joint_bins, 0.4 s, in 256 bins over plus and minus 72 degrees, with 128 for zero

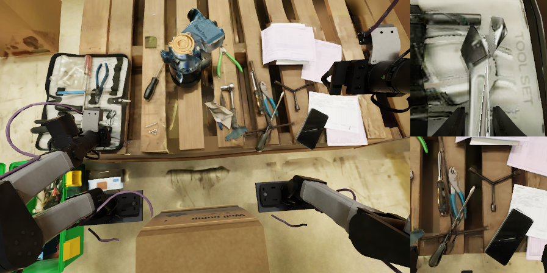R joints -14 74 92 -79 -5 -12, 273 -360 325, 50 -3 -87, -1 -100 3, 90. L joints 15 79 18 4 15 16, 270 337 23, 57 -11 -81, -11 -99 6, 19. Camera 50 2 722, 24 -4 -97, -6 -100 3

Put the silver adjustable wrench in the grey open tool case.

128 128 128 128 128 128 255 128 129 128 129 128 128 116
